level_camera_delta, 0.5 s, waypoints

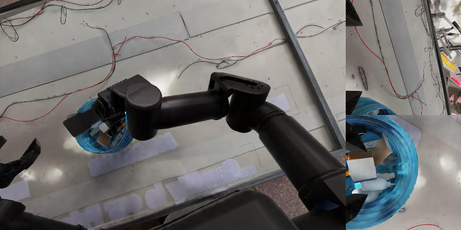R -245 662 68, -44 88 -17, -58 -14 80, 73. L -477 599 20, 6 60 80, 100 -1 -7, 103. Camera 755, 0 99 15, 100 0 0

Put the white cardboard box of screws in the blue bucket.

R554419523500500500523
